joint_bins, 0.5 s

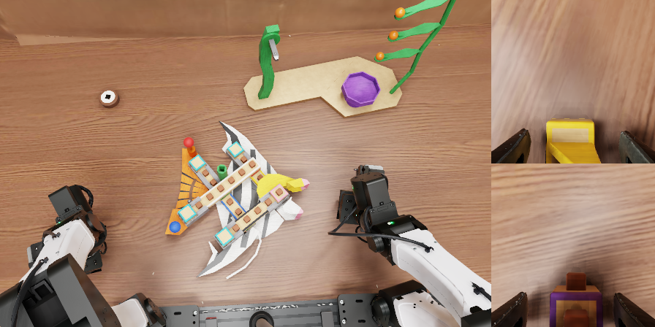R joints 15 70 20 -14 10 21, 249 -226 33, 50 -7 -86, -15 -99 -1, 57. L joints 29 85 30 -27 -30 -75, 149 431 25, -15 48 -86, 96 28 -1, 60. Camera 44 46 888, 34 -2 -94, -6 -100 0

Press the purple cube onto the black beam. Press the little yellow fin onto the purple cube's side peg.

127 129 128 129 128 127 0 128 128 127 130 129 128 0
